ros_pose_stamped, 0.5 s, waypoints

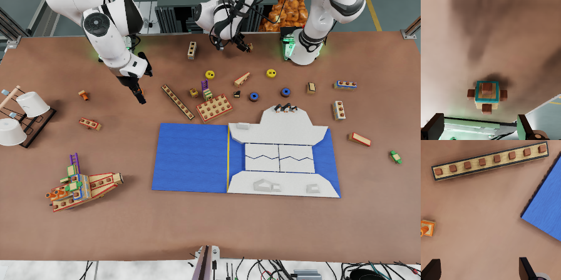R 350 -292 174, 0 -1 -100, 87 49 0, 89. L -44 208 59, -20 69 -69, -96 -28 -1, 84. Camera 826 30 936, -33 -2 -94, 0 100 -2
right_pose: {position: {x: 0.3495, y: -0.2920, z: 0.1741}, orientation: {x: 0.503, y: 0.864, z: -0.003, w: 0.003}}
right_gripper: {position: 0.0886}
left_pose: {position: {x: -0.0445, y: 0.2081, z: 0.0594}, orientation: {x: -0.737, y: 0.551, z: 0.311, w: 0.237}}
left_gripper: {position: 0.0837}

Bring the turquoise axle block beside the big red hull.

right_pose: {position: {x: 0.3494, y: -0.2913, z: 0.1737}, orientation: {x: 0.504, y: 0.863, z: -0.003, w: 0.004}}
right_gripper: {position: 0.0893}
left_pose: {position: {x: -0.0547, y: 0.2229, z: 0.0270}, orientation: {x: -0.739, y: 0.551, z: 0.309, w: 0.232}}
left_gripper: {position: 0.0841}
